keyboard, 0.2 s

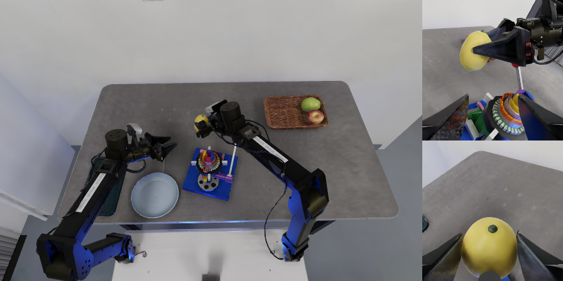R -53 731 548, -66 48 58, 73 22 65, 51. L -159 708 444, 82 28 50, 57 -41 -71, 47. Camera 986, -2 85 53, 100 3 0

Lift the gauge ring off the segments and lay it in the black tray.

R> d18 r3 w4 i3 q1 l4 x3 L> d10 f6 s3 k4 q2 j2 x1
